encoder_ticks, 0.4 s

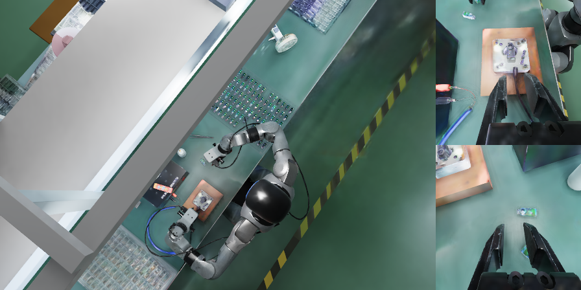R joints -54 -45 52 -8 47 46 29, 277 -14 28, 12 65 -75, 96 -28 -9, 26. L joints -8 86 -15 3 -38 -12 -79, 199 205 66, -3 -71 -70, -100 3 1, 22. Camera 164 82 1460, 9 -12 -99, -80 -60 0
1432,1533,2645,1955,2586,2572,2376,26,1961,3026,1874,2082,1619,1907,1144,22

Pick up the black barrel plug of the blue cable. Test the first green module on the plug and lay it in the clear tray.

1470,1618,2498,1942,2798,2787,2068,25,1961,3026,1874,2082,1619,1907,1144,22
